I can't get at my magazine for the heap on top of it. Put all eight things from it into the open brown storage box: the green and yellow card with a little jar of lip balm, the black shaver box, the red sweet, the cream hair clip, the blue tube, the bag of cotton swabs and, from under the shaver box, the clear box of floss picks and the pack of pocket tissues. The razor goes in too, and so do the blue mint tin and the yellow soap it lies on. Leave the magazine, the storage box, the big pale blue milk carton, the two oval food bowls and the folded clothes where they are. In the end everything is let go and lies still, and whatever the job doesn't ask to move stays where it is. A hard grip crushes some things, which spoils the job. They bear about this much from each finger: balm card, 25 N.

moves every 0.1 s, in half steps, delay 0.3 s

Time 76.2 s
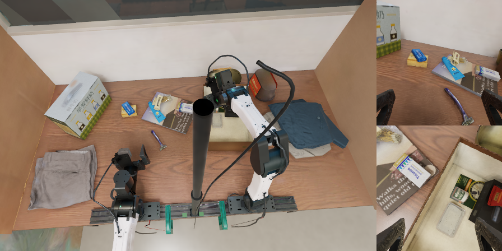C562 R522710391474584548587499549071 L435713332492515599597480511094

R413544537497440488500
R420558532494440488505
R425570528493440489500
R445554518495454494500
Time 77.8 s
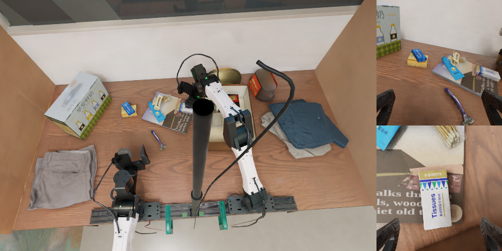C562 R496731404462590523530488595082 L435713332492515599597480511094

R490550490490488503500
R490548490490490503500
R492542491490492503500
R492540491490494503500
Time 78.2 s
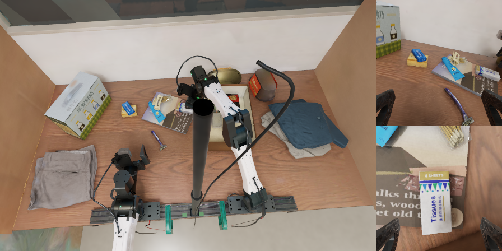C562 R495734405461589523526487596082 L435713332492515599597480511094

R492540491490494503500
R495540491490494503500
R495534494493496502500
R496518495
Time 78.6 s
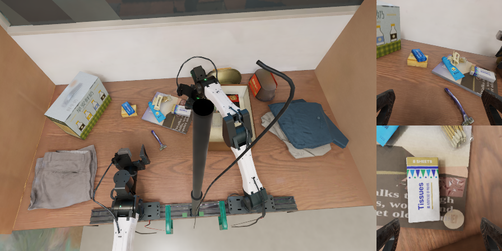C562 R495735405461589522525488596082 L435713332492515599597480511094

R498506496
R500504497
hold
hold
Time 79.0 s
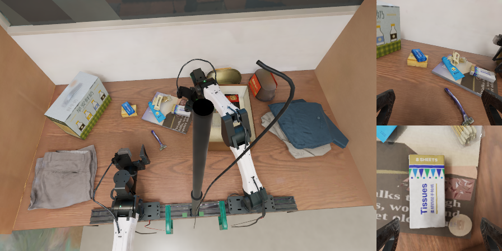C562 R494739404459589518523491597082 L435713332492515599597480511094

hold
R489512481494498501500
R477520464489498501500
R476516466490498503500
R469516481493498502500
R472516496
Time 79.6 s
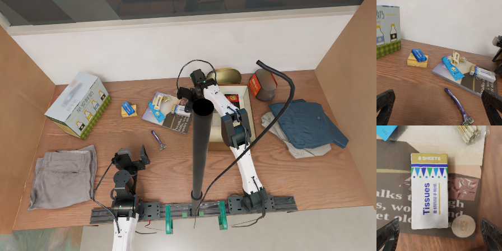C562 R494741402459590516523493597082 L435713332492515599597480511094

R475520503495500504500
R475518509
R476506512
R477496510
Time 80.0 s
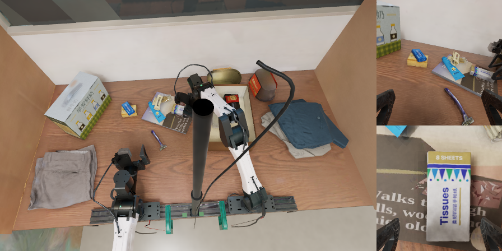C562 R491747398459591510521498598082 L435713332492515599597480511094

R477490510505502504500
R477490513505502504500
R476492514505502504500
R479492517505502504500
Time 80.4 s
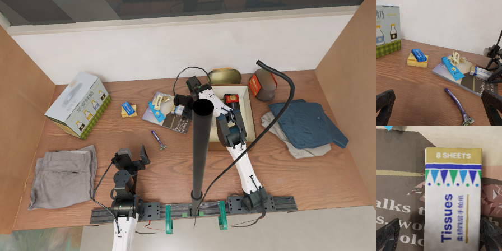C562 R489751398459591508520500598082 L435713332492515599597480511094

R481488518
R482484517505502504500
R485484509
R488484506502502501495
